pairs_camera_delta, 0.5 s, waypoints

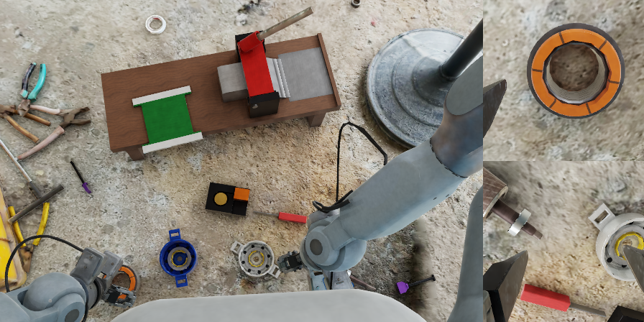R 129 225 1077, -10 30 95, -95 25 -18, 74. L -287 277 1094, 8 14 99, 89 43 -13, 101. Camera 1197, 0 -29 -96

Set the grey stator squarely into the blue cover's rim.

R: position x=+62 y=+14 z=+4 rotation rx=+7.8 ry=-9.9 rz=-27.3 grip=+1 | L: position x=+0 y=+1 z=+0 rotation rx=-0.1 ry=+0.0 rz=+0.0 grip=+1
